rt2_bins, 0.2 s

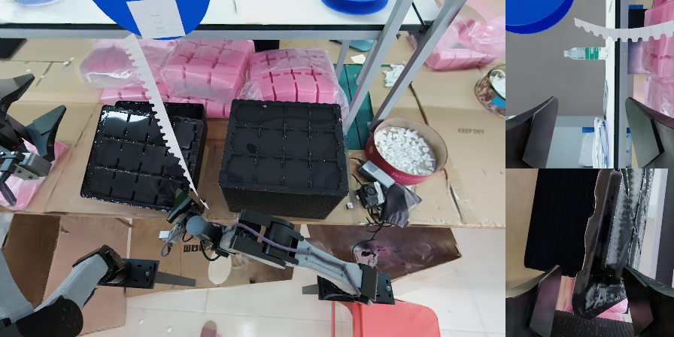R 253 211 105, 60 78 -14, 4 14 99, 67. L 269 343 560, 71 -71 0, 0 0 -100, 73. Camera -35 -76 874, 47 5 -88, 6 -100 -3

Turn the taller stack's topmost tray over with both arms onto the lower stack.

0 125 132 144 137 126 128 60 128 128 128 128 128 128 39
